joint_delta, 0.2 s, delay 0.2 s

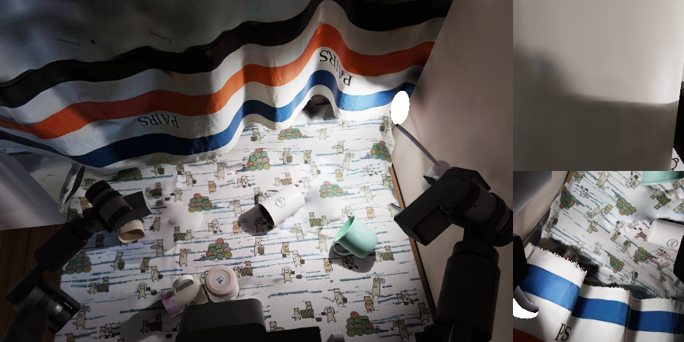R joints 91 106 62 106 -142 -54 -76, 349 -403 363, 59 4 -81, -49 81 -31, 86. L joints -135 -80 145 -85 -33 100 -66, 506 293 35, 18 4 -98, 25 -97 1, 68. Camera -46 -44 1233, 49 -3 -87, -11 -99 -2

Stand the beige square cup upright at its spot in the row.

L489498499495495517498459
